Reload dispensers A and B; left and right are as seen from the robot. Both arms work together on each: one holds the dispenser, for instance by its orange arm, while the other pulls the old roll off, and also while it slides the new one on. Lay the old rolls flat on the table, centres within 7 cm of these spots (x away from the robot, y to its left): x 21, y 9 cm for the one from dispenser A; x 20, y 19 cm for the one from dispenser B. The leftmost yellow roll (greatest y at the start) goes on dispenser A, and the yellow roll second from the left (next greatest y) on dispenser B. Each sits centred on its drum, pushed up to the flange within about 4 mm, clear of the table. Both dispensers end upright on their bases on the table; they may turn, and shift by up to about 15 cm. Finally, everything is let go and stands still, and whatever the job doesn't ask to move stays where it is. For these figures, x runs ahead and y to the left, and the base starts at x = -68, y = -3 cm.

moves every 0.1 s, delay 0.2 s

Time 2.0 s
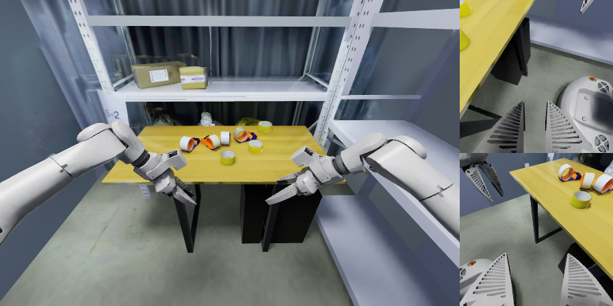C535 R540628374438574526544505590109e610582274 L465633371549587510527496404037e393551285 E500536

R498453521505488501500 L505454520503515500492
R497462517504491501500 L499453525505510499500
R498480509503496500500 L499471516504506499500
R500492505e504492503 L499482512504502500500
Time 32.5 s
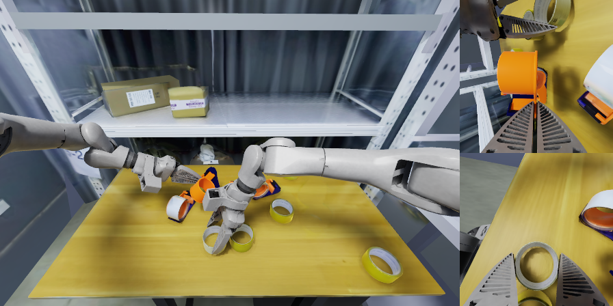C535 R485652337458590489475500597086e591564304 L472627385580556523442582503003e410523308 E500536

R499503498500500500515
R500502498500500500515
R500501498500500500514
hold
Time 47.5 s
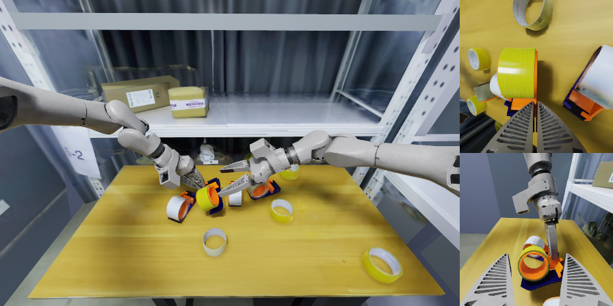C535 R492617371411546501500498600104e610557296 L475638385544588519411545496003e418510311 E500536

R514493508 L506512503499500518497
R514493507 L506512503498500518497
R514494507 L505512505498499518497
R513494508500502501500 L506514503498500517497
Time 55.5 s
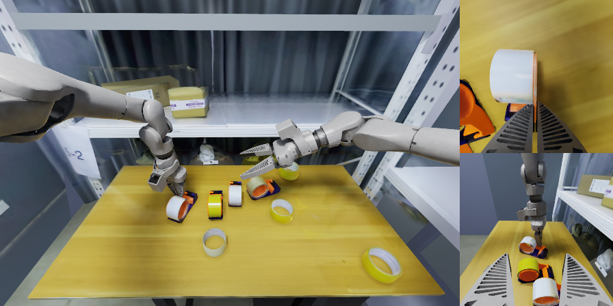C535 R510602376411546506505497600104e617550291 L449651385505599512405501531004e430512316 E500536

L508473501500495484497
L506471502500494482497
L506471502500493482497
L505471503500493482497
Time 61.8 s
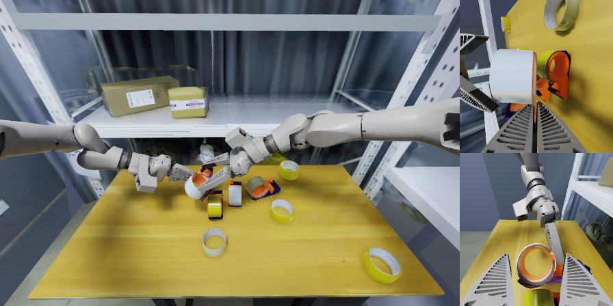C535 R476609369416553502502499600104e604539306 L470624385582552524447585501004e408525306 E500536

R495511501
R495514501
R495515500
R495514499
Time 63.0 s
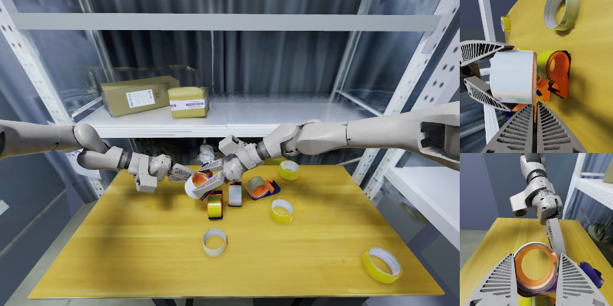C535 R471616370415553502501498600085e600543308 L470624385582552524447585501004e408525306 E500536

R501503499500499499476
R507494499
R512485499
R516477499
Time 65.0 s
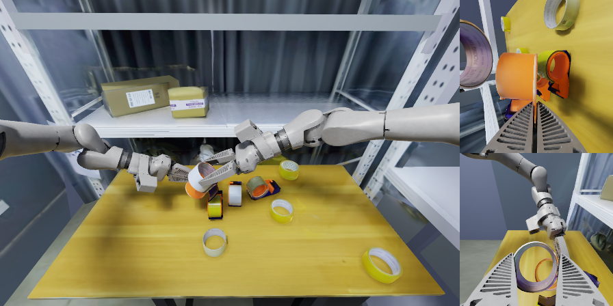C535 R476595358414551499500502600085e610532302 L470624385582551524447585501004e408525306 E500536

R471467472502499483490
R478475477502499487490
R484482483502499490490
R492490492501500495490
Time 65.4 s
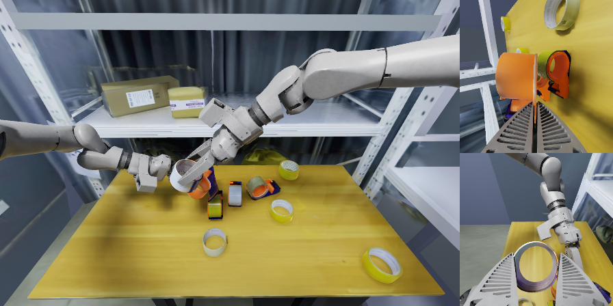C535 R466584348427569499500501600085e602516308 L470624385582551524447585501004e408525306 E500536

R496494497
R498497500
R498497499
R498497499
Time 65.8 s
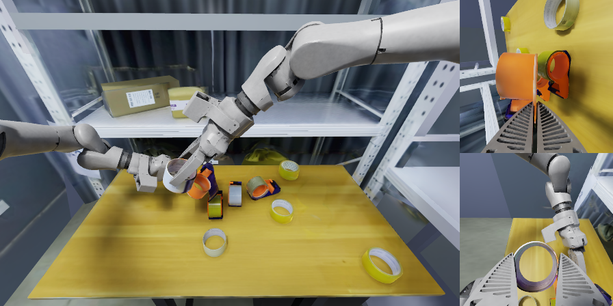C535 R464583346431572499499501600085e597510310 L470624385582551524447585501004e408525306 E500536

R499497500
R499497500
R499498500
hold
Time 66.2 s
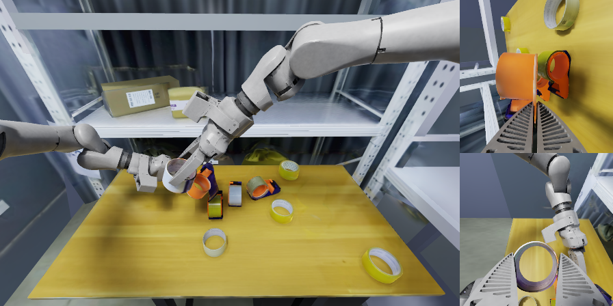C535 R464582346431572499500501600085e597510310 L470624385582551524447585501004e408525306 E500536

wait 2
R497507499499500499490e496501502
R492528497498500497490e485504508
R486558494496501493490e470509514
R482582488495501489490e457514518
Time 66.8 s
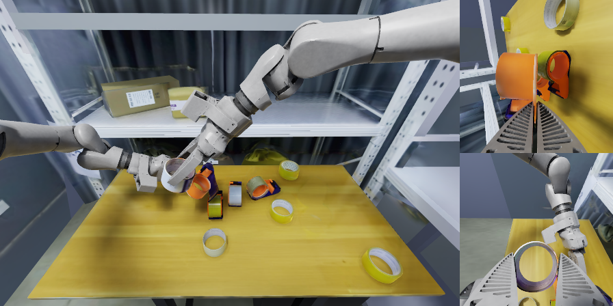C535 R463586346432573499500501600085e593511312 L470624385582551524447585501004e408525306 E500536

R482596483497500487490e447518518
R485600480499499486490e444521515
R489595479501498487490e444522510
R492582480503497489490e449521505
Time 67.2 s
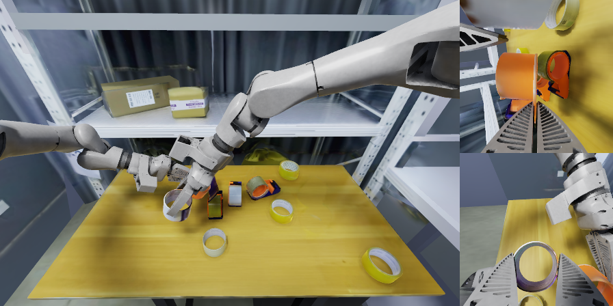C535 R458622343445584498503505600084e577516317 L470624385582551524447585501004e408525306 E500536

R494562484503497491490e459518501
R495537489502498494490e473512499
R498517494e488506499
R501507497
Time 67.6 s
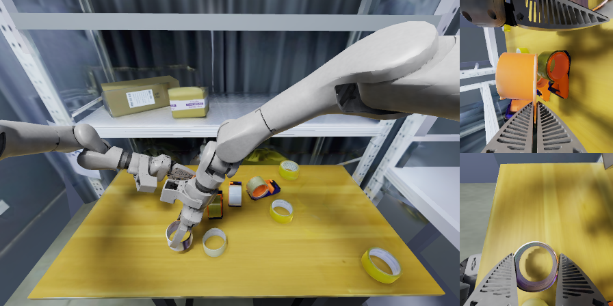C535 R455646338457590500501501600084e561522319 L470624385582551524447585501004e408525306 E500536

R502503499
R501503499
R501503499
R501502500
hold
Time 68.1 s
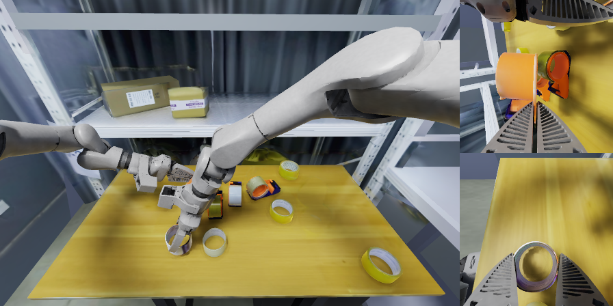C535 R455648337457590500501501600084e559523319 L470624385582551524447585501004e408525306 E500536

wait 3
R500503500
R500506500
R500509500
R500510500
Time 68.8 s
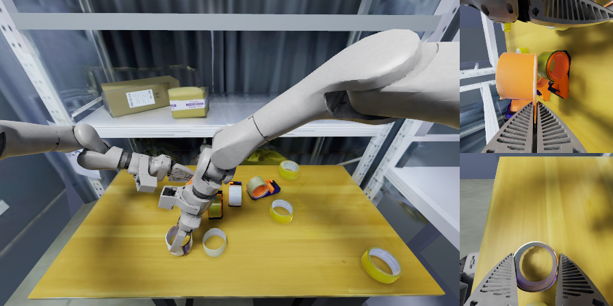C535 R455649337457590500501501600084e559524319 L470624385582551524447585501004e408525306 E500536

R500508501
R500506501
R500503501501499501523
R500501501501499501523
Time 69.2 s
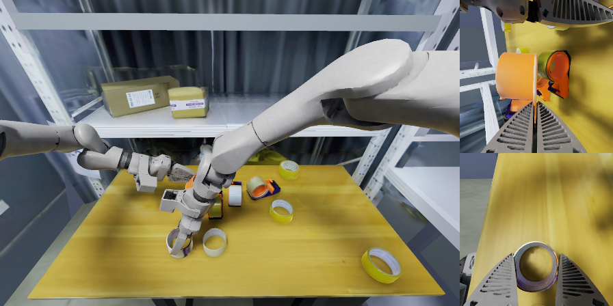C535 R455652337457590499501501600084e559526319 L470624385582551524447585501004e408525306 E500536

R500500501500500500519
hold
hold
hold
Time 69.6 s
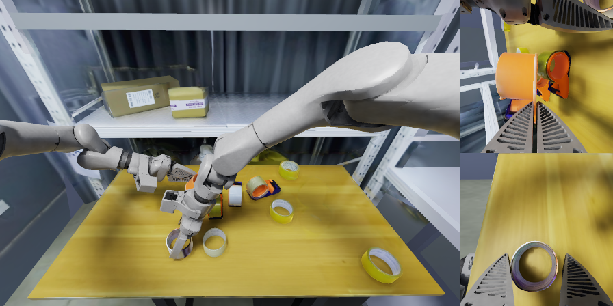C535 R455653337457590500501501600105e559526319 L470624385582551524447585501004e408525306 E500536

hold
R500489500
R500477500
R505462500500499500509
R511454499501498500509
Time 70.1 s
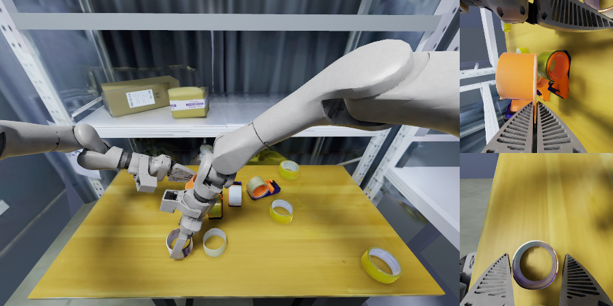C535 R456649336457590499501501600105e560523319 L470624385582551524447585501004e408525306 E500536

R524458497501495501506
R536464493500492501500
R541467494501491500500
R541467493501491500500
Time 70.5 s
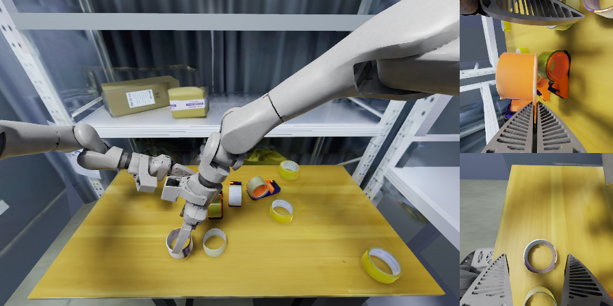C535 R465634333457590495492502600113e569511317 L470624385582551524447585501004e408525306 E500536

R541467493501491501500
R540467493501492501500
R531472495501494501500
R522479497501495501500
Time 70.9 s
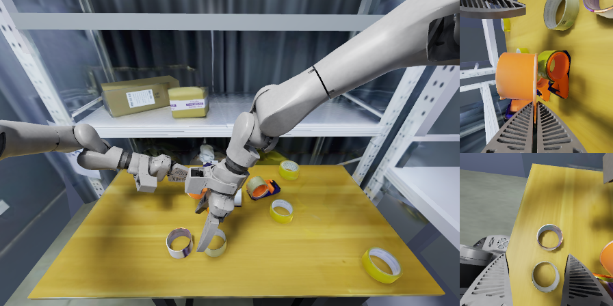C535 R482623328458590489479502598113e583500312 L470624385582551524447585501004e408525306 E500536

R511488500
R503495502
R500498501
hold
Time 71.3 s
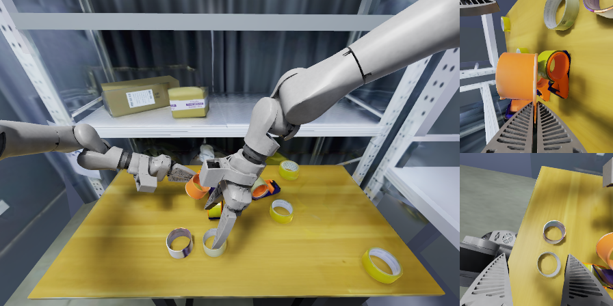C535 R487618327458590488475501597113e591496308 L470624385582551524447585501004e408525306 E500536

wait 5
R508504515500505501500e506503498
R532514550500518502500e523512494
R567528587500534503500e541522488
R605544599499544502500e551530480
R631553586499545500500e552533475
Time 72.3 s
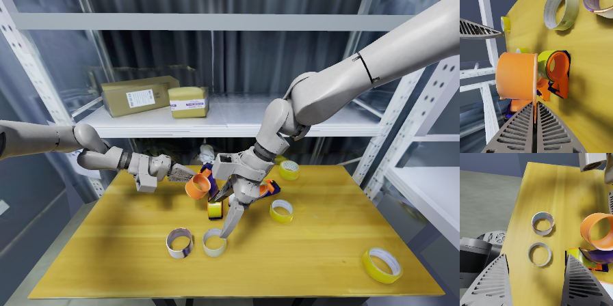C535 R502624346455589499499500600113e598500305 L470624385582551524447585501004e408525306 E500536

R629552557499538498500e543529473
R590536528499525499500e528520480
R538515509500511500500e512509491
R507503502500503501500
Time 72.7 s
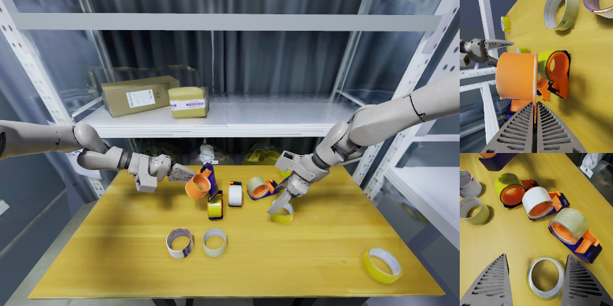C535 R550643370462591520548501588113e614509298 L470624385582551524447585501004e408525306 E500536

hold
hold
hold
hold
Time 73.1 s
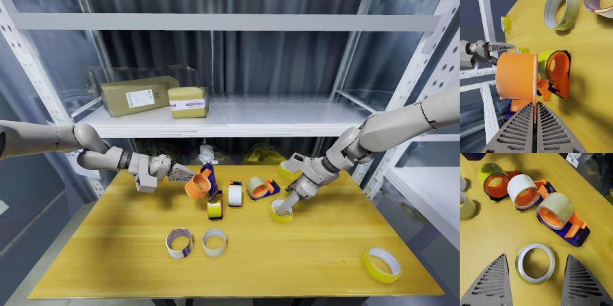C535 R552644371462590521550501587113e616511296 L470624385582551524447585501004e408525306 E500536

R499503499
R499505500
R499508500
R499510500
R498512500500501500500e503514500
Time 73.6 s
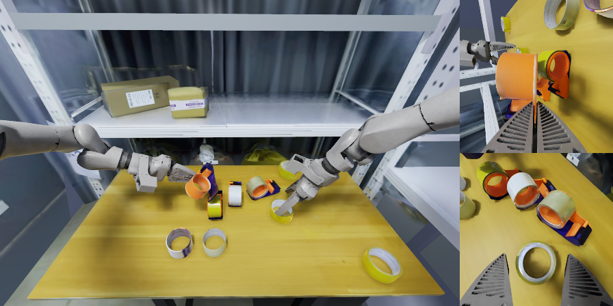C535 R552646371462590521551501586113e616512296 L470624385582551524447585501004e408525306 E500536

R498512501e503516500
R502514499
R502513500
R500512501
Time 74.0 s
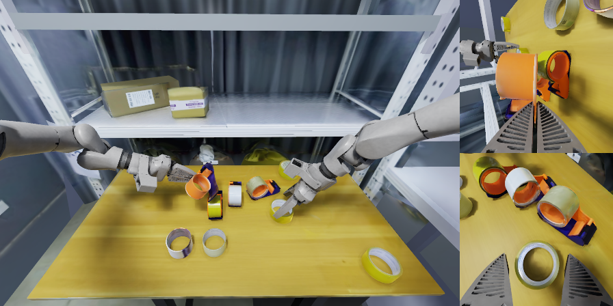C535 R552651370462590521552502586113e616516297 L470624385582551524447585501004e408525306 E500536

R499511502
R499508502
R499505502
R498502502501499499460
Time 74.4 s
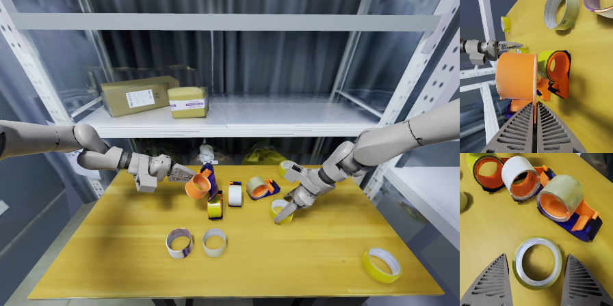C535 R552655370462590520552502585113e616519297 L470624385582551524447585501004e408525306 E500536

R498500503501499499460
R499499502501499500461
R499499501501500500462
R499499501501500500462
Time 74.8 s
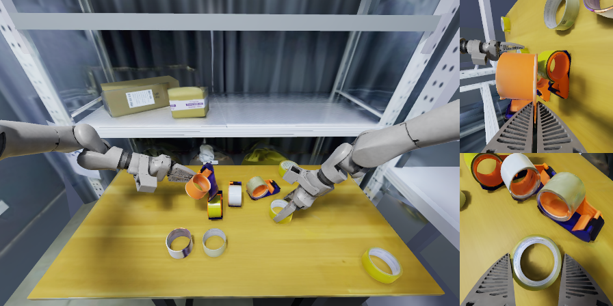C535 R552656370463590521552502586099e616520298 L470624385582551524447585501004e408525306 E500536

R499490501
R499481501
R491467502502498502490
R482458500503497504490
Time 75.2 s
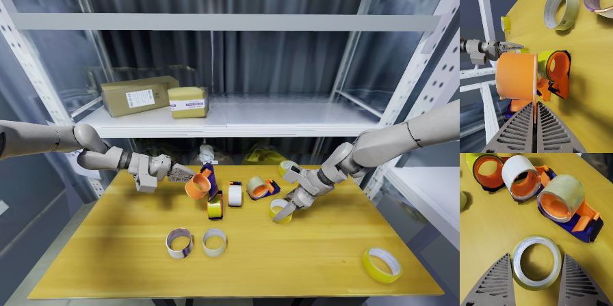C535 R551653370462590521551501586099e616518297 L470624385582551524447585501004e408525306 E500536

R468458500505495507490
R458463499507493509490e508497490
R451464499508492510490e507501492
R452464499508492510490
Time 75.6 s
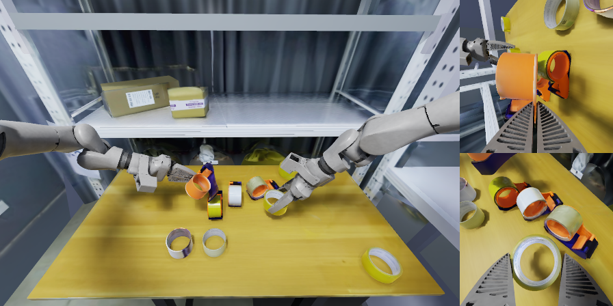C535 R539638369453585523545501589099e619513293 L470624385582551524447585501004e408525306 E500536

R452464499508492511490
R451464500508492511490
R451464499507492510490
R452466497507492510490
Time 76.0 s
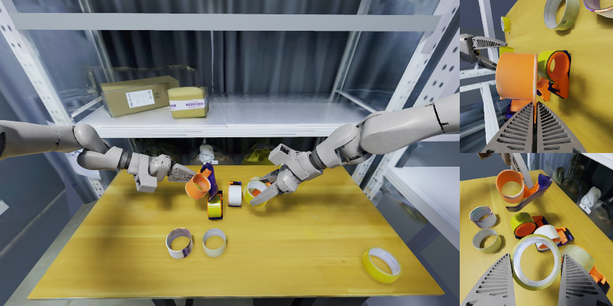C535 R519624369438574526535497594099e620514292 L470624385582551524447585501004e408525306 E500536

R452467496507492510490
R452468496507492510490
R451468496508492510490
R451468495507492511490
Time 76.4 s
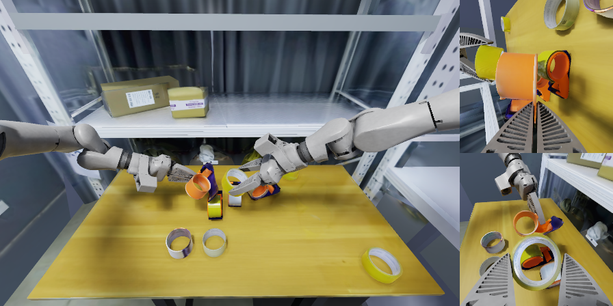C535 R500610368426562525526492596099e618515294 L470624385582551524447585501004e408525306 E500536

R461474495505493508490
R472482497504495506490
R485491498503497503490
R495497499
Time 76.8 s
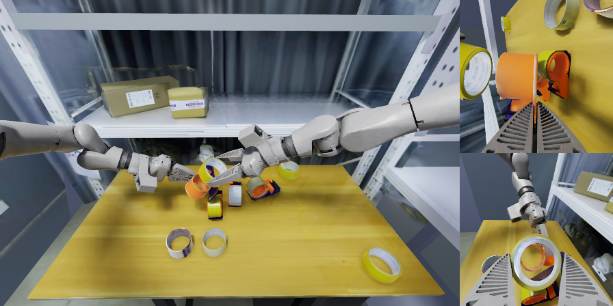C535 R484599367417551522518487597099e616517297 L470624385582551524447585501004e408525306 E500536

R499498501
R499498501
R499498501
R499498501
R499498501
hold
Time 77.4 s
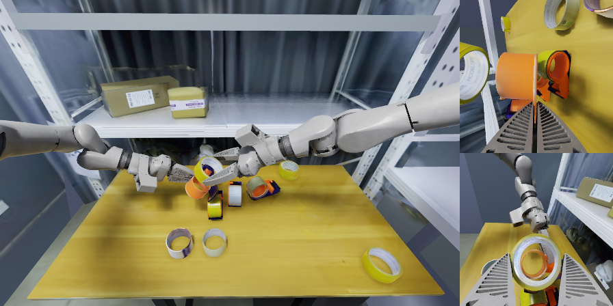C535 R483598367416550522517486598099e615517298 L470624385582551524447585501004e408525306 E500536

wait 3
R498505500
R496510500
R495512499
R494512499
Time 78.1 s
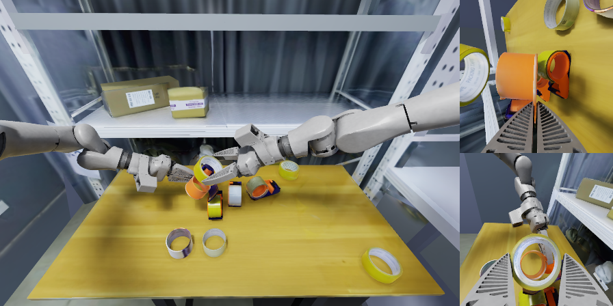C535 R482600367416550522517486597099e614518299 L470624385582551524447585501004e408525306 E500536

R494513499501500500490
R495513499
R497508498
R497507499
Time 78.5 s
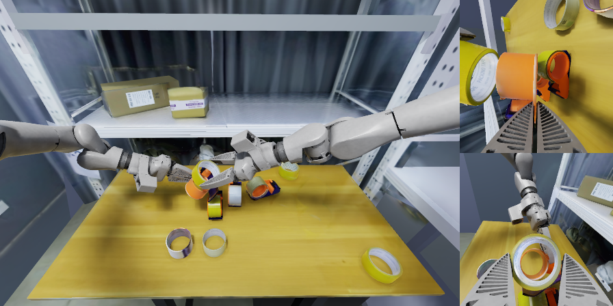C535 R480604367416550523517484597099e613520301 L470624385582551524447585501004e408525306 E500536

R496508499
R497509499
R497508499
R496507500
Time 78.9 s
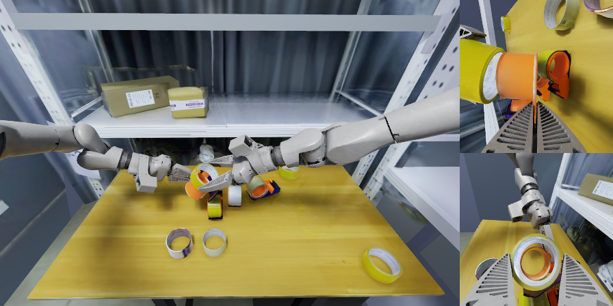C535 R479607367416550523517485597099e611522302 L470624385582551524447585501004e408525306 E500536

R496505500
R498503502
R499501504
R499501503
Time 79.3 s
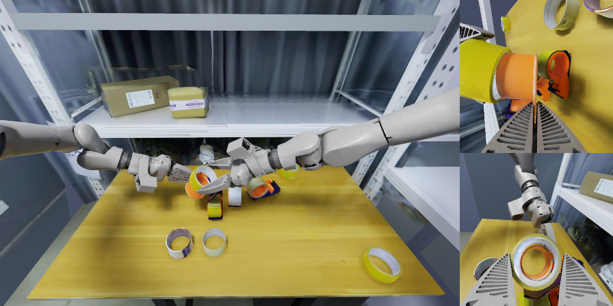C535 R477609368416550523517484597099e610523303 L470624385582551524447585501004e408525306 E500536

R499501502
R499500504
R499500504
R499501504497500500490
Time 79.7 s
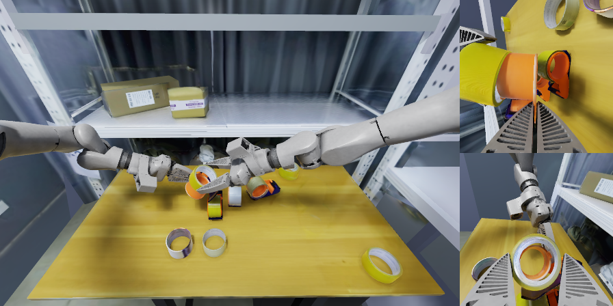C535 R477609369416550522516484597099e609524304 L470624385582551524447585501004e408525306 E500536

R499501504495499500490
R499502504496499500490
R499502503497499500490
R499502503497499500490
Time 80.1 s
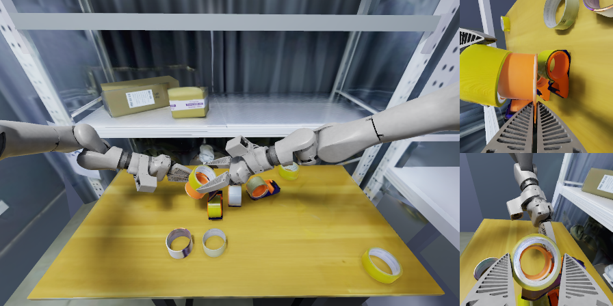C535 R476610369416551518514488598099e608524305 L470624385582551524447585501004e408525306 E500536

R499502503497499499490
R499502503496499499490
R499502503496499500490
R499502502497500500490
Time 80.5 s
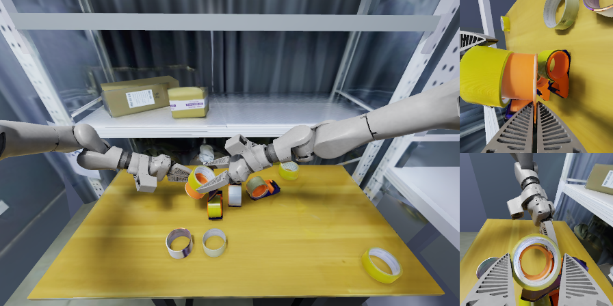C535 R476611370416552514511492599099e606525306 L470624385582551524447585501004e408525306 E500536

R499502502497500500490
R499502502497499500490
R499502502497499500490
R499502502497499499490
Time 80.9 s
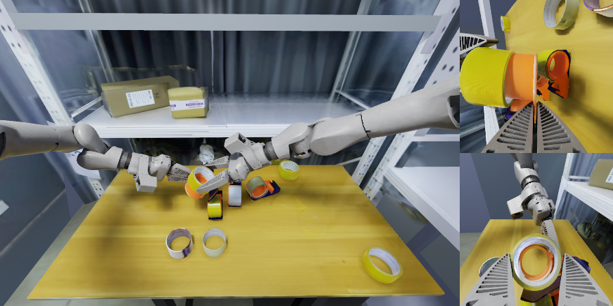C535 R475612370416553510509496599099e604526308 L470624385582551524447585501004e408525306 E500536

R499502501497499499490
R499502501497500500490
R499502501
hold
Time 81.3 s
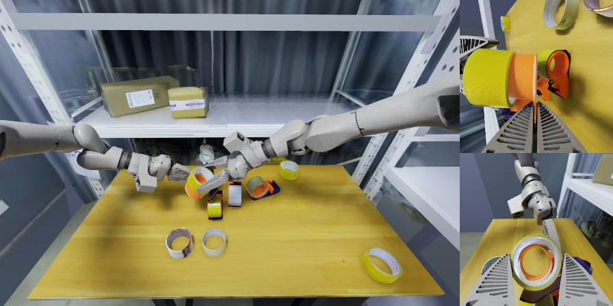C535 R475612370416554507507499600099e602527309 L470624385582551524447585501004e408525306 E500536

hold
hold
hold
R498504501
R495509501
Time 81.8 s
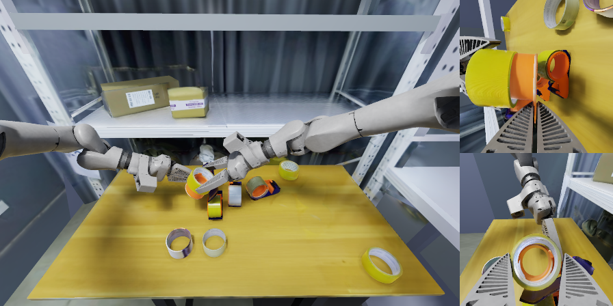C535 R475613370416554507508500600099e601528309 L470624385582551524447585501004e408525306 E500536

R493512501
R492512501
R492512500
R493512500
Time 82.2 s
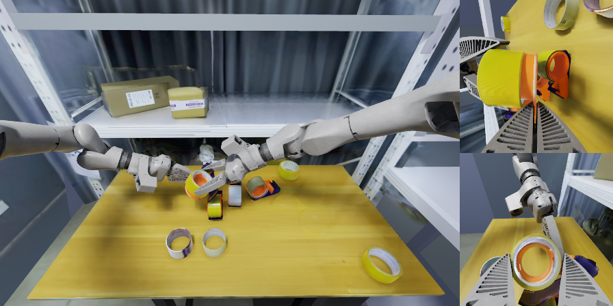C535 R472617370416554507508500600099e599530310 L470624385582552524447585501004e408525306 E500536

R496507500500500500516
R498503500500499500516
R500501500500500500515
R500501498
